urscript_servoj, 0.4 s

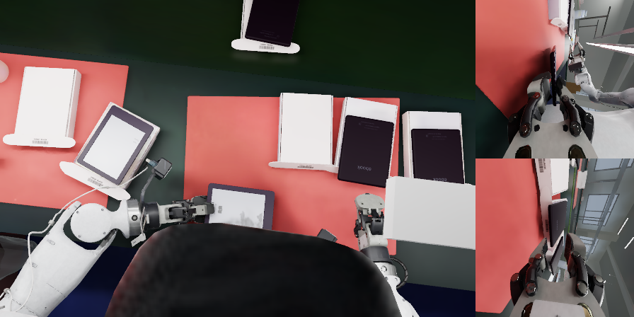R joints -134 -50 83 -120 -152 12 18, 295 -268 73, 93 13 -34, 34 -1 94, 34. L joints 105 -58 -72 -101 -6 -17 -48, 237 72 61, 26 -92 -28, 0 -29 96, 9. Camera 184 0 1004, 18 2 -98, 12 -99 0
servoj([-2.3423, -0.8800, 1.4457, -2.0878, -2.6518, 0.2124, 0.3090]) # right
rq_move(183) # right
servoj([1.8375, -1.0188, -1.2544, -1.7597, -0.1023, -0.3051, -0.8379]) # left
rq_move(236) # left

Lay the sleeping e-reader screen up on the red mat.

servoj([-2.2366, -0.9222, 1.3894, -1.9573, -2.6917, 0.2913, 0.2729]) # right
rq_move(182) # right
servoj([1.8243, -1.0296, -1.2416, -1.7303, -0.0814, -0.3010, -0.8329]) # left
rq_move(204) # left
